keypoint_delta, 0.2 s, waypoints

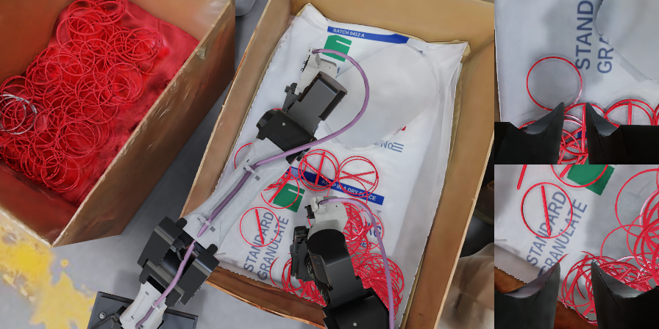R 105 820 -19, -22 82 54, 98 20 9, 31. L 107 834 243, 19 83 53, 94 0 -33, 22. Camera 1097, 0 98 17, 100 0 0

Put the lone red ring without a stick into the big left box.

R500500500505501500496499499 L508513499503499502494499504
